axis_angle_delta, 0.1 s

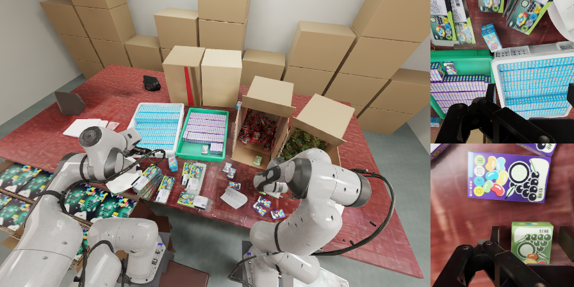R 378 -353 13, -7 2 -100, 38 92 -1, 74. L 353 360 394, 47 2 -88, 2 100 3, 88. Camera -114 -45 1078, 64 4 -77, 9 -100 2

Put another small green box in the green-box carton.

right position: 0.7 0.1 -0.3; rotation: -0.50 -0.64 -0.58 1.0; gripper: 7.0
left gripper: 8.8
